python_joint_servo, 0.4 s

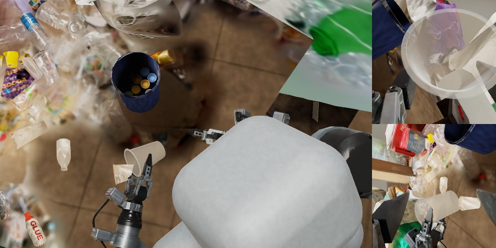R joints -122 51 25 135 84 1 7, 282 -139 345, 79 40 -47, -21 -55 -81, 80. L joints 52 -47 50 -80 -104 -31 46, 337 -4 248, 62 -78 8, -43 -25 87, 66. Camera 23 107 1484, 24 -20 -95, -64 -77 0
right.servo_j([-2.128, 0.889, 0.442, 2.354, 1.463, 0.025, 0.129])
right.gripper.move(0.080)
left.servo_j([0.903, -0.829, 0.873, -1.403, -1.808, -0.533, 0.802])
left.gripper.move(0.066)

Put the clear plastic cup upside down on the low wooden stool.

right.servo_j([-1.955, 1.127, 0.263, 2.187, 1.650, 0.044, 0.077])
left.servo_j([0.999, -1.002, 0.743, -1.307, -2.003, -0.437, 0.979])
left.gripper.move(0.063)
